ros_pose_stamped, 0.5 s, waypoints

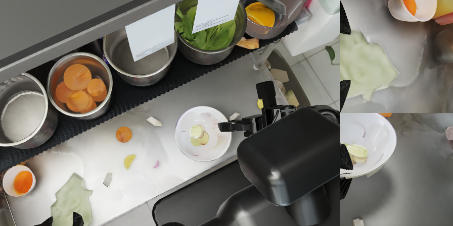R 251 -66 78, 42 50 -76, -8 -81 -58, 6. L 224 504 60, 62 -16 -77, -25 -97 0, 66. Camera 105 194 1273, 21 -11 -97, -45 -89 0
right_pose: {position: {x: 0.2511, y: -0.0660, z: 0.0775}, orientation: {x: -0.932, y: 0.101, z: -0.193, w: 0.290}}
right_gripper: {position: 0.0059}
left_pose: {position: {x: 0.2238, y: 0.5035, z: 0.0596}, orientation: {x: 0.932, y: -0.120, z: 0.338, w: 0.045}}
left_gripper: {position: 0.0662}

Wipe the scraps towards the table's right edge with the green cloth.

right_pose: {position: {x: 0.2538, y: -0.0643, z: 0.0814}, orientation: {x: -0.929, y: 0.102, z: -0.196, w: 0.296}}
right_gripper: {position: 0.0000}
left_pose: {position: {x: 0.2235, y: 0.5038, z: 0.0598}, orientation: {x: 0.932, y: -0.120, z: 0.338, w: 0.045}}
left_gripper: {position: 0.0660}
